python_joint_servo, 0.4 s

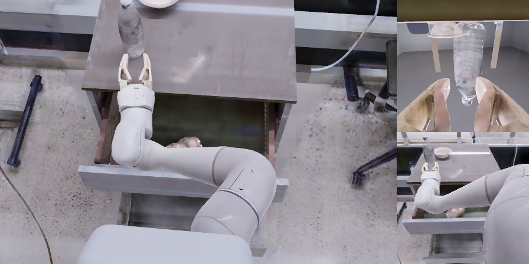R joints 28 21 35 105 -127 69 -51, 721 169 86, 98 14 11, -14 99 2, 37. Camera -53 -69 1121, 48 4 -88, 9 -100 0
arm.servo_j([0.492, 0.369, 0.607, 1.837, -2.211, 1.209, -0.897])
arm.gripper.move(0.037)

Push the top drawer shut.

arm.servo_j([0.440, 0.202, 0.709, 1.952, -1.918, 1.121, -0.996])
arm.gripper.move(0.000)
